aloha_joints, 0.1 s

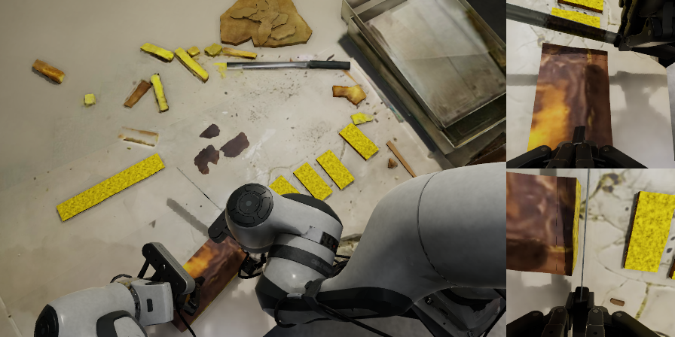R joints 71 5 -26 -150 15 146 19, 272 -15 66, -15 -2 -99, 23 -97 -2, 17. L joints 84 29 -85 -163 -6 158 81, 320 144 69, -14 -52 -84, -96 -14 24, 1. Camera 233 58 943, 24 -19 -95, -61 -79 0
[1.465, 0.508, -1.479, -2.845, -0.100, 2.756, 1.419, 0.01, 1.245, 0.088, -0.454, -2.619, 0.263, 2.552, 0.323, 0.19]

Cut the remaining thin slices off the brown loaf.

[1.396, 0.516, -1.407, -2.838, -0.102, 2.795, 1.433, 0.01, 1.260, 0.045, -0.459, -2.607, 0.206, 2.517, 0.403, 0.00]
